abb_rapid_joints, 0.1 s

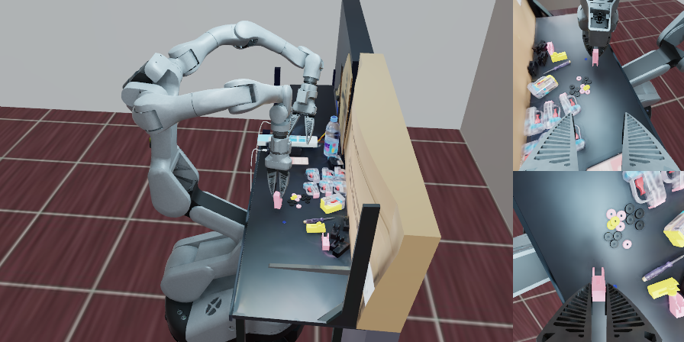R joints 22 1 -118 -79 100 -79 8, 437 -33 91, 0 -23 -97, 96 -27 6, 23. L joints -32 48 150 -66 -63 -27 -75, 502 232 191, -16 -55 -82, -96 28 0, 85. Camera 511 -1551 1239, -9 82 -56, 99 10 0
T_ROB_R: MoveAbsJ [21.6,1.4,-118.2,-78.7,100.3,-78.9,8.2], vmax, fine, tool0;
T_ROB_R: g_MoveTo 23.5;
T_ROB_L: MoveAbsJ [-32.1,48.0,150.0,-66.2,-63.1,-26.7,-75.4], vmax, fine, tool0;
T_ROB_L: g_MoveTo 84.6;

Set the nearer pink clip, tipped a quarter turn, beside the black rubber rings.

T_ROB_R: MoveAbsJ [23.7,15.8,-127.0,-68.3,82.7,-75.2,38.4], vmax, fine, tool0;
T_ROB_R: g_MoveTo 0.0;
T_ROB_L: g_MoveTo 85.4;
